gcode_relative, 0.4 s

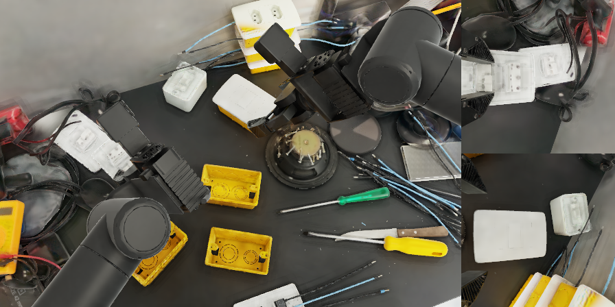R 560 -122 81, 42 27 -87, 54 -84 1, 96. L 529 154 65, 52 26 -81, 43 -90 -1, 42. Camera 164 91 865, 38 -13 -92, -33 -94 0

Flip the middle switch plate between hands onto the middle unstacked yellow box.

T1 G91 G1 X-2.0 Y-1.8 Z4.6 A0.0 B0.0 C0.0 S96.3
T2 G91 G1 X-1.2 Y-1.6 Z4.8 A0.0 B0.0 C0.0 S23.7
